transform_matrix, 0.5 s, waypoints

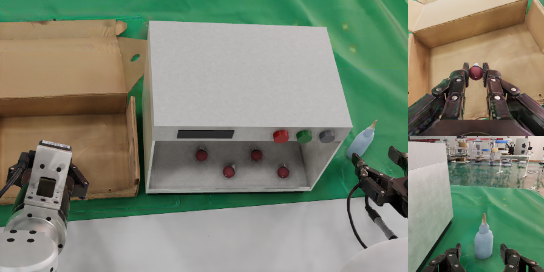R 475 -270 66, 88 18 -45, 19 -98 -1, 68. L 477 276 63, 80 -1 -60, -14 -98 -17, 19. Camera -3 193 886, 53 -17 -83, -8 -99 14
right matrix: 0.442 0.195 0.875 0.475 0.079 -0.981 0.178 -0.270 0.893 -0.010 -0.449 0.066; gripper: 0.068
left matrix: 0.579 -0.139 0.803 0.477 -0.221 -0.975 -0.010 0.276 0.785 -0.171 -0.595 0.063; gripper: 0.019

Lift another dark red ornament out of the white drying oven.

right matrix: 0.444 0.182 0.877 0.478 0.080 -0.983 0.164 -0.274 0.892 -0.003 -0.451 0.064
left matrix: 0.586 -0.136 0.799 0.477 -0.213 -0.977 -0.009 0.274 0.782 -0.165 -0.601 0.060; gripper: 0.044
